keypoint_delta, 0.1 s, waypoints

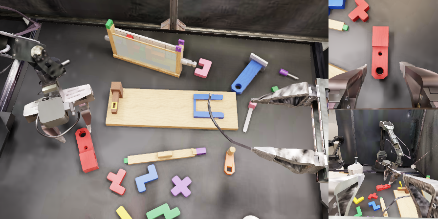R 138 396 162, -99 4 12, 11 -4 99, 72. L -218 652 246, 18 88 -44, -94 1 -35, 57. Camera 699, -1 90 43, 100 1 0

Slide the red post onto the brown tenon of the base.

R500500500 L508505498500497497493499489
